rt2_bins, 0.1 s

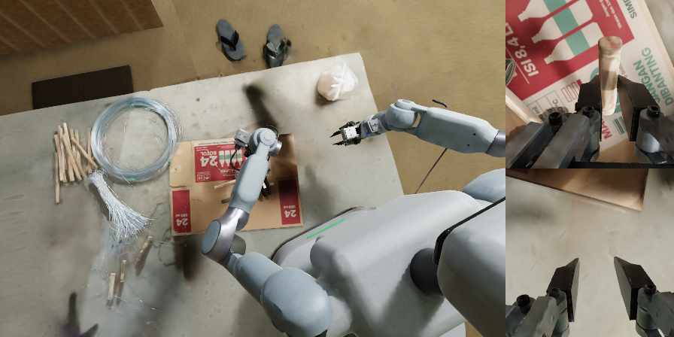R 328 -222 147, 19 48 -86, 98 -14 14, 31. L 468 110 83, 20 11 -97, 62 -78 4, 14. Camera 214 216 1262, 14 -7 -99, -46 -89 0

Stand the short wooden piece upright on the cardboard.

0 128 128 128 128 128 128 174 127 117 129 138 112 110 255
